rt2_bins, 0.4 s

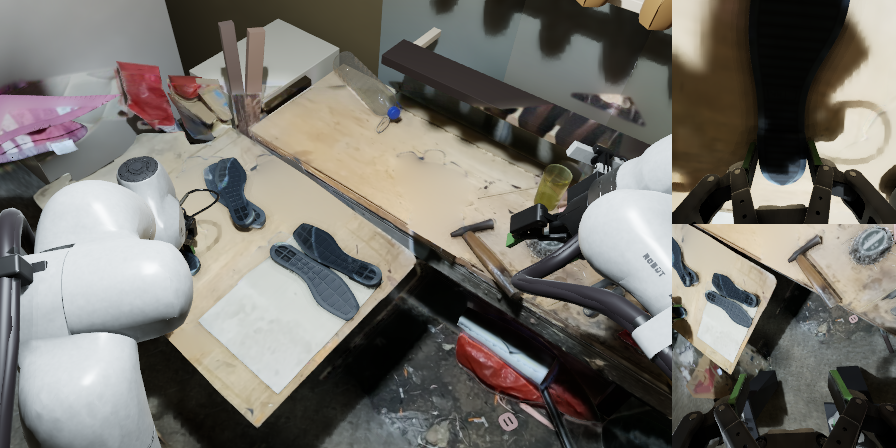R 393 -239 362, 20 29 -94, -16 -93 -32, 85. L 584 411 19, 3 2 -100, 90 -44 1, 54. Camera -29 80 1087, 55 -1 -83, -3 -100 0

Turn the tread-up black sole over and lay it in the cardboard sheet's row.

0 154 196 114 173 173 120 18 120 106 192 80 124 133 214
